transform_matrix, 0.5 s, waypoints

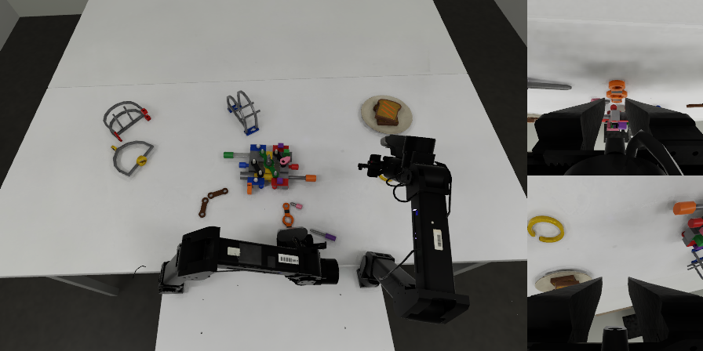R 271 -307 160, 64 17 -75, 1 98 22, 29. L 115 -65 30, 76 4 -65, -5 100 0, 25. Camera -170 9 908, 49 0 -87, -3 -100 -2
right matrix: -0.770 0.005 0.638 0.271 0.144 0.976 0.166 -0.307 -0.622 0.220 -0.752 0.160; gripper: 0.029
left matrix: -0.647 -0.053 0.761 0.115 -0.034 0.999 0.041 -0.065 -0.762 0.001 -0.647 0.030; gripper: 0.025

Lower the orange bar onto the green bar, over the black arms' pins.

right matrix: -0.769 0.005 0.639 0.271 0.144 0.976 0.166 -0.307 -0.623 0.220 -0.751 0.161
left matrix: -0.644 -0.055 0.763 0.138 -0.032 0.998 0.045 -0.061 -0.765 0.004 -0.645 0.011
